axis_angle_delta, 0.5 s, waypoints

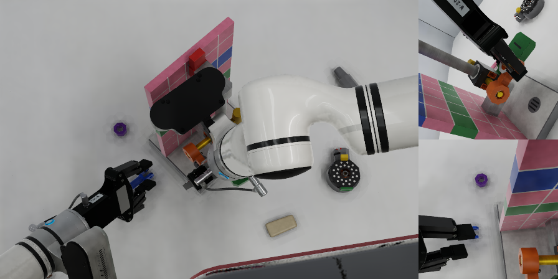R 328 18 105, 24 15 -96, 50 -87 -1, 26. L 338 120 80, 57 -67 -47, -64 1 -77, 30. Camera 100 55 831, 35 -6 -93, -16 -99 0

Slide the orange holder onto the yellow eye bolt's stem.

right position: 0.3 -0.5 0.0; gripper: 0.0
left position: 0.0 0.0 0.0; gripper: 3.1
